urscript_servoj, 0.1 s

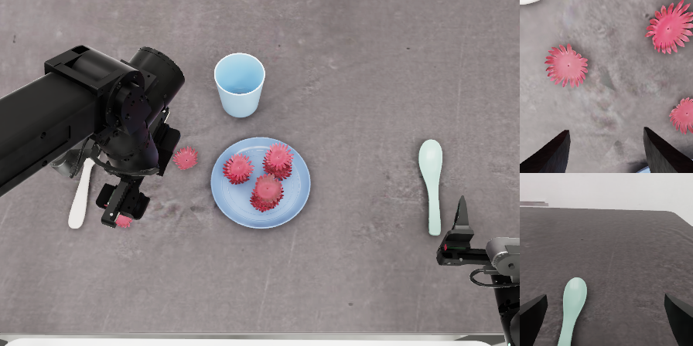R joints -2 1 1 -12 1 -2, 236 -314 113, 97 -6 -22, -5 -100 5, 88. L joints -30 101 75 -63 1 -99, 276 142 66, -1 -3 -100, 94 -33 0, 54. Camera -5 6 730, 42 -2 -91, 0 -100 2
servoj([-0.0368, 0.0157, 0.0101, -0.2017, 0.0227, -0.0355]) # right
rq_move(0) # right
servoj([-0.5244, 1.7690, 1.3049, -1.1029, 0.0260, -1.7360]) # left
rq_move(98) # left

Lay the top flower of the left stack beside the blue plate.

servoj([-0.5919, 1.8762, 1.4569, -1.1514, 0.0259, -1.8217]) # left
rq_move(96) # left
